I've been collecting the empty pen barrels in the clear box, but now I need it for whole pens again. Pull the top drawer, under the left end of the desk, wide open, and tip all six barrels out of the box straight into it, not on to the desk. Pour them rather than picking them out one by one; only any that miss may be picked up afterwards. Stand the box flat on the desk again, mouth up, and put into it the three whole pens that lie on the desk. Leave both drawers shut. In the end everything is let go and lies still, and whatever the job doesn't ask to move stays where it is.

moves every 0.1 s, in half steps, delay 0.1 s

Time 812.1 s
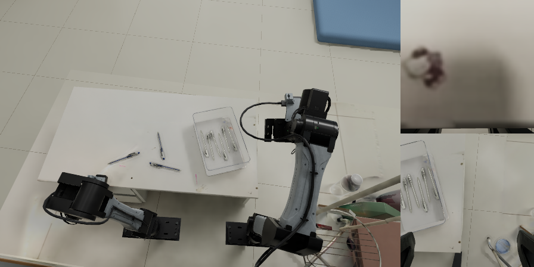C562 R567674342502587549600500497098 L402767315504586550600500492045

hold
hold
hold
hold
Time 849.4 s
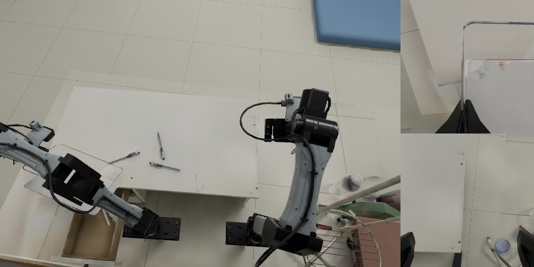C562 R568674342502587549600500497098 L365707333496598521595511469002

L520530611546476472499
L519530606545478473499
L518524615548478476499
L516526621549478477499
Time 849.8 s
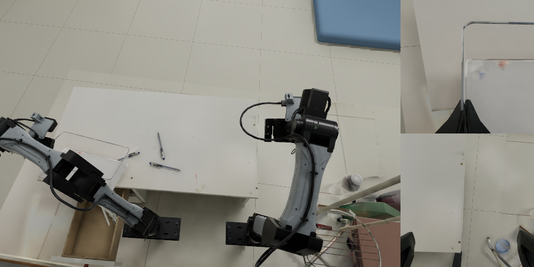C562 R568674342502587549600500497098 L367710344500594533598507480002

L514522622550476479499
L513514628552478483499
L511508630553478485499
L510502632555478486499
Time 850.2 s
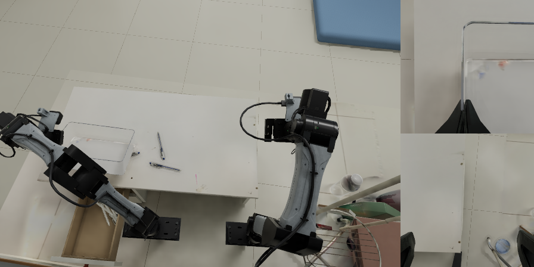C562 R568674342502587549600500497098 L369717357501590544600503492002

L506490606548484488499
L506488606550486489499
L507490609552486491499
L511502617552484491499
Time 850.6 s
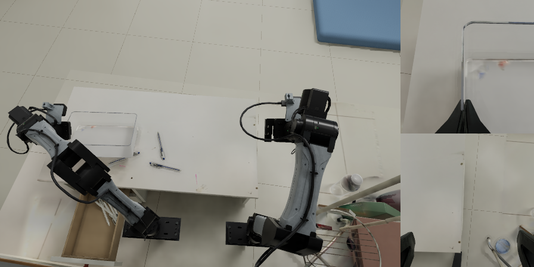C562 R568674342502587549600500497098 L370721369497584554600502502002

L511494600544490490499
L508498590543494492499
L502508576538496493499
L504528562534498490499
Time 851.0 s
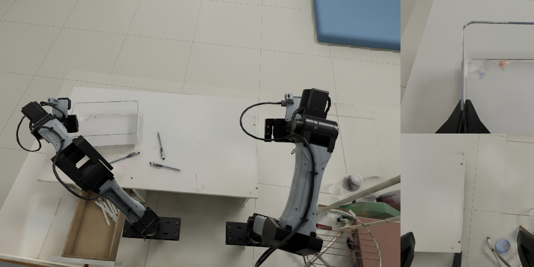C562 R568674342502587549600500497098 L371724380492578563599502510002

L506530556530500490499
L507534548527504490499
L511532543524506491499
L513528537522508491499
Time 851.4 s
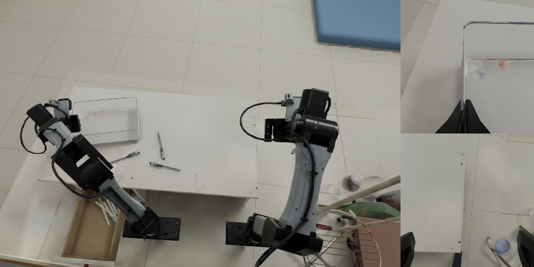C562 R568674342502587549600500497098 L370728383489574566599501515002

L512524534520508490499
L514524532519510491499
L515530531517510490499
L515534526517510490499
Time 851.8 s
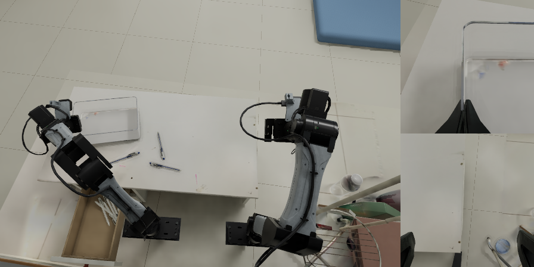C562 R568674342502587549600500497098 L370730384489573568599501515002

L515534526516510492499
L515530523513510492499
L513528522513510492499
L513526522512510494499
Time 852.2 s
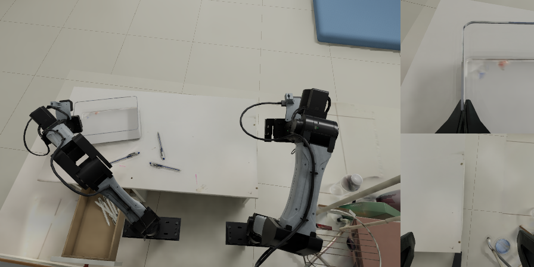C562 R568674342502587549600500497098 L370731384490572569599499515002

L513524522512510494499
L513524519512510494499
L513524519512510494499
L513522517509508494499
L511512513508506496499
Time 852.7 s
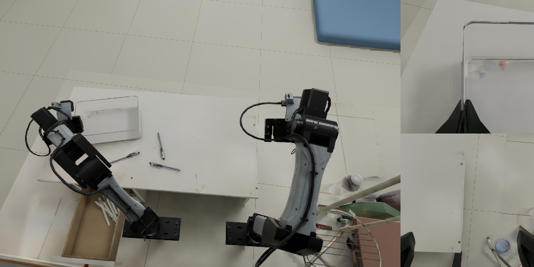C562 R568674342502587549600500497098 L371733386492570571599497514002

L506504509506504499499
L504500505
L503500502
L503500502
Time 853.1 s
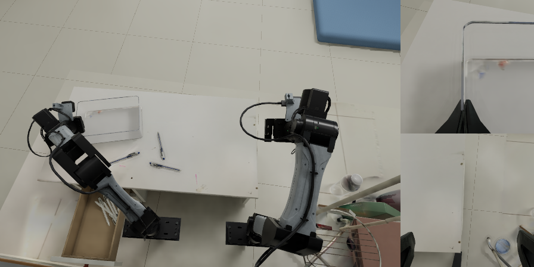C562 R568674342502587549600500497098 L371734387494569573599496512002

L503500502
hold
L502500501500502500528
L502500501500502500528
L500500500500500500519
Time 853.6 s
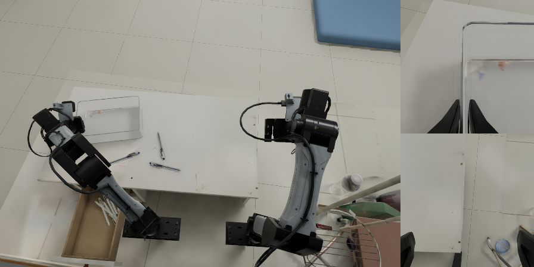C562 R568674342502587549600500497098 L372734387495568573599496511019

L497496498
L497496498
L498496496
L498468496
L498438496
L501396488498496499509
L500352483500492500509
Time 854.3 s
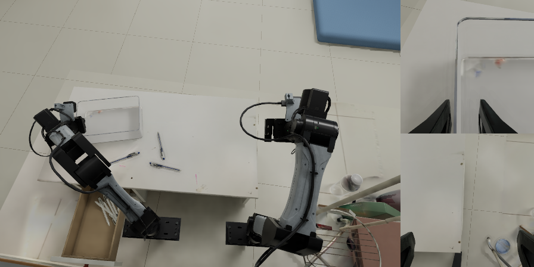C562 R568674342502587549600500497098 L373735387497569572599494511031

L505352456499482502511
L511376434496474499507
L513422418490468493500
L513470405485464487507
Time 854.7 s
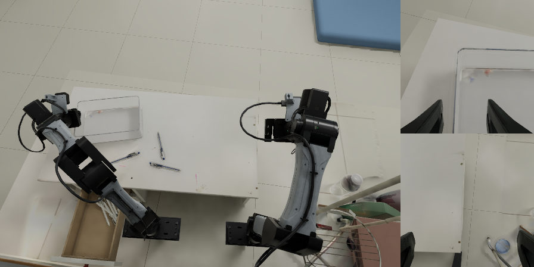C562 R568674342502587549600500497098 L375716383492568573599495515043

L511496397482460484506
L511498404484462488500
L510484405487460491506
L507474406488460493506
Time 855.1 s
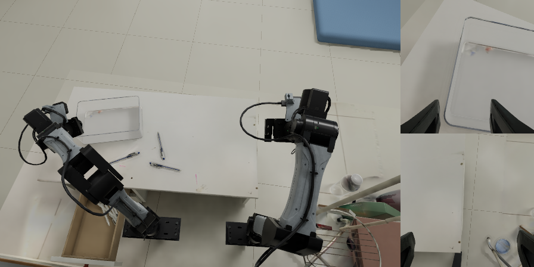C562 R568674342502587549600500497098 L378717369488575565594489531050

L506474410489462495500
L507480406488460493507
L511486401486458492507
L511488407486462492500
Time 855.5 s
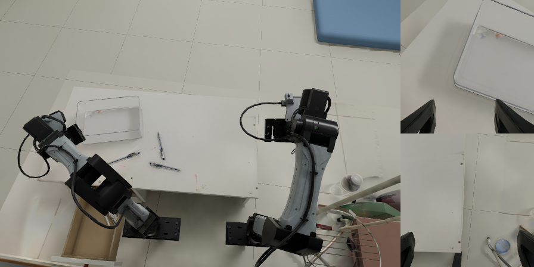C562 R568674342502587549600500497098 L381715357481579559588487546059

L511488404486460492506
L513488401486460492506
L515490405486462492500
L518490401484462491506
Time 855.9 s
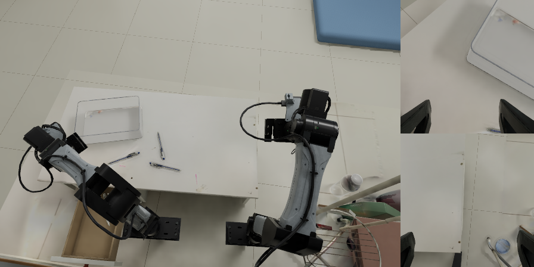C562 R568674342502587549600500497098 L383715346476582551579486559066

L517490399485460489506
L518494404485462489500
L522494399485462489506
L525496399483462490506
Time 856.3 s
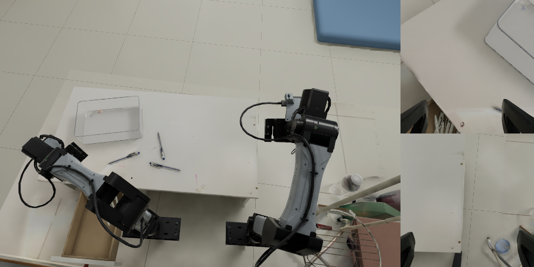C562 R568674342502587549600500497098 L385714332473587542566486573073

L524496403484464491500
L525496402483462490507
L527498399484462488506
L527498403484464488500
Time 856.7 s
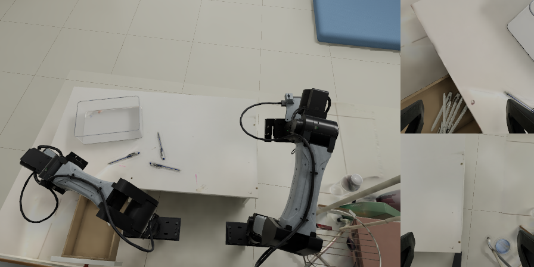C562 R568674342502587549600500497098 L388714319471590532553487584081

L530498398484462488506
L533498398481462489506
L533498405483464490500
L533496405481466489507
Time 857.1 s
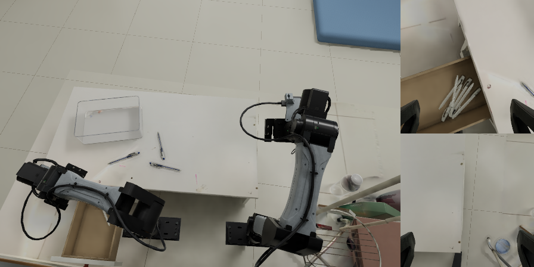C562 R568674342502587549600500497098 L390714306471593523537489592088

L532498412484468488507
L532498416484470488500
L530496428487474491500
L529496440488478493500
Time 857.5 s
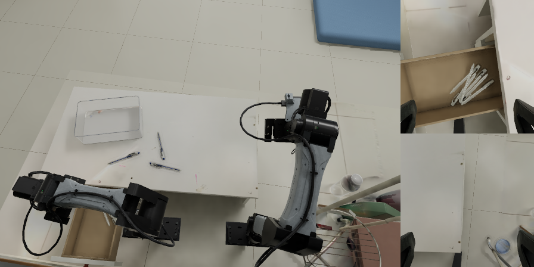C562 R568674342502587549600500497098 L393715295473595514523492597094

L526496447488482493500
L524496453489484495500
L521494458489486495500
L520494463491486496500
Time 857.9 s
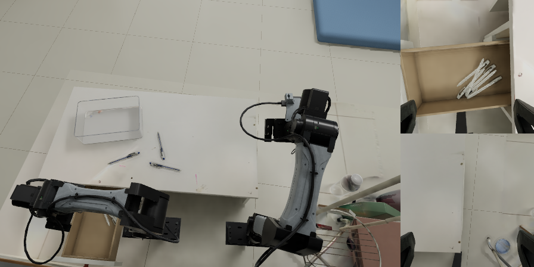C562 R568674342502587549600500497098 L394715289475596510517494598094

L520492465491488496500
L519492464491488496500
L518492466490488497500
L516490472491490498500
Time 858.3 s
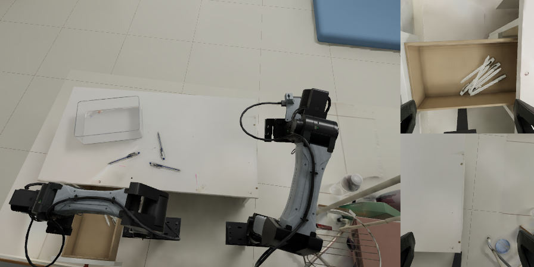C562 R568674342502587549600500497098 L395715286477597507512496599094

L515490479493494500500
L514490481493494500500
L514490481493494500500
L513490482493494500500
L513490482493494500500
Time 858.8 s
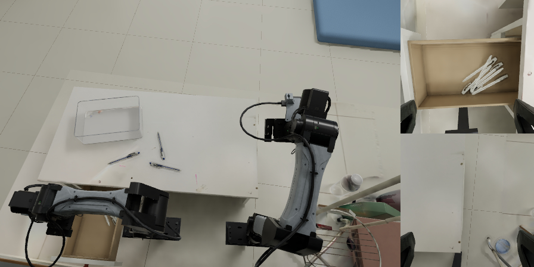C562 R568674342502587549600500497098 L396715285477597506510496599094

L511492485494496498500
L507494490
L504496495
L498496499
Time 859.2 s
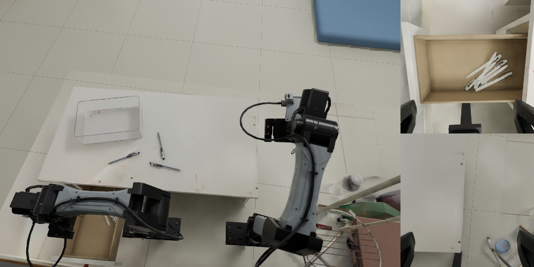C562 R568674342502587549600500497098 L398715283478598503509499600094

L496494499
L494494501
L494494501
L496498502
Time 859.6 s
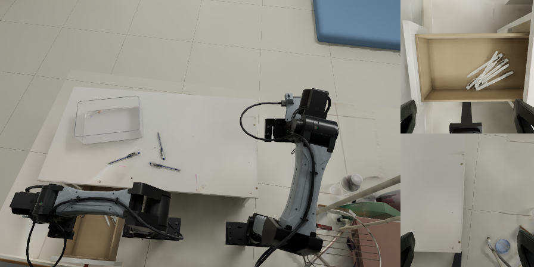C562 R568674342502587549600500497098 L398714282478598502508500600094

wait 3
L492524484492498497500
L484548468485498494500
L485548469485498494500
L487564461481500489500
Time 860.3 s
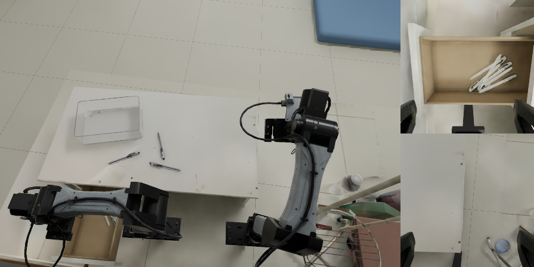C562 R568674342502587549600500497098 L396716280478598499507502600094

L483568455478500489500
L479580445474500488500
L486564458478502489500
L485562457477502491500
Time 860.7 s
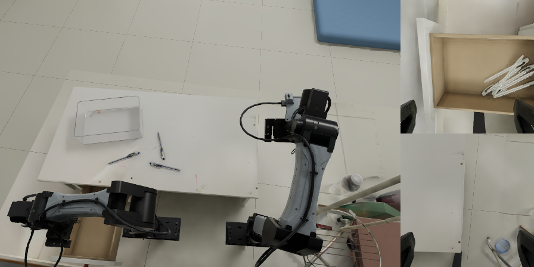C562 R568674342502587549600500497098 L393726274485598490505511599094

L481564451476502492500
L483580443472502487500
L492566454477502488500
L488562456477502491500
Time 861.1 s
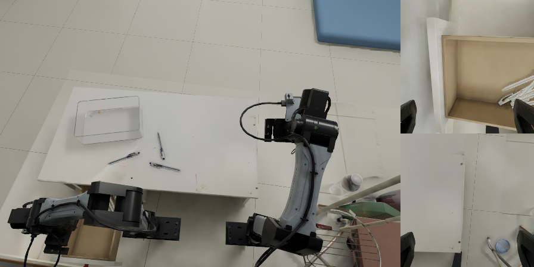C562 R568674342502587549600500497098 L390735268490597480505521598094

L484562451475502489500
L484578441473500485500
L493562455478502486500
L496556465482502491500
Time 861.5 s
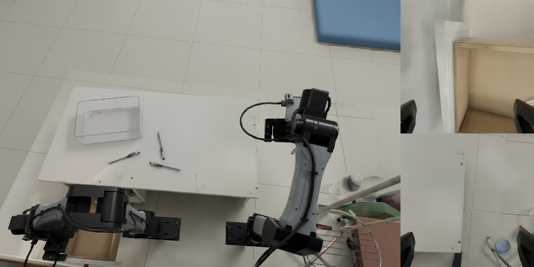C562 R568674342502587549600500497098 L387744261495595470505530595094

L496554472482502494500
L502556477486502492500
L512556484492502491500
L514554488494502495500
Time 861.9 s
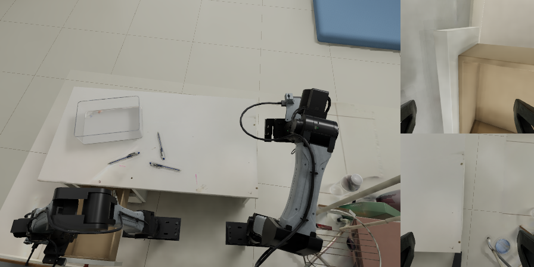C562 R568674342502587549600500497098 L384751258496593464506536593094

L513562492495502496500
L515564506503502492500
L516560519513504492500
L516532539528504493500
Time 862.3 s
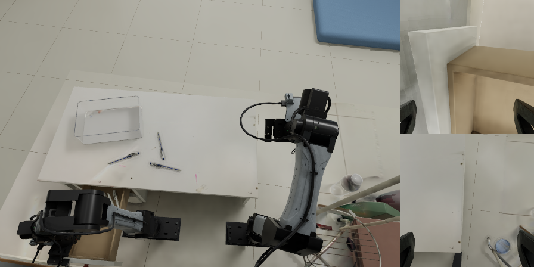C562 R568674342502587549600500497098 L384758257497593464506536593094

L519512556540504492500
L524500565550504489500
L522492578559504491500
L524490592567506490500
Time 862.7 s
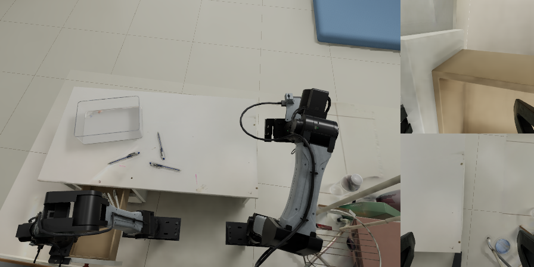C562 R568674342502587549600500497098 L384759260497597476505525597094

L527488599570508489500
L527486605573508489500
L528484607573508489500
L528482607574508490500
